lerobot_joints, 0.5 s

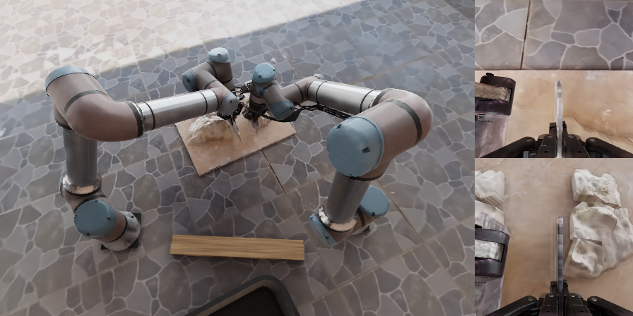R joints 114 -76 112 -132 -90 -177, 440 -115 105, 9 5 -99, 37 -93 -1, 6. L joints 37 -61 87 -111 -108 -73, 428 -13 111, -29 -12 -95, -37 93 0, 6. Camera -229 -6 1059, 45 -2 -89, -6 -100 -1
{"right_j1.pos": 114.0, "right_j2.pos": -76.5, "right_j3.pos": 112.3, "right_j4.pos": -131.8, "right_j5.pos": -89.7, "right_j6.pos": -176.8, "right_grip.pos": 7, "left_j1.pos": 37.4, "left_j2.pos": -60.7, "left_j3.pos": 87.3, "left_j4.pos": -111.3, "left_j5.pos": -107.8, "left_j6.pos": -72.9, "left_grip.pos": 7}

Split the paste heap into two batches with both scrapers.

{"right_j1.pos": 114.4, "right_j2.pos": -81.3, "right_j3.pos": 118.1, "right_j4.pos": -133.0, "right_j5.pos": -89.4, "right_j6.pos": -176.4, "right_grip.pos": 0, "left_j1.pos": 34.0, "left_j2.pos": -62.8, "left_j3.pos": 90.6, "left_j4.pos": -113.9, "left_j5.pos": -108.2, "left_j6.pos": -76.5, "left_grip.pos": 0}
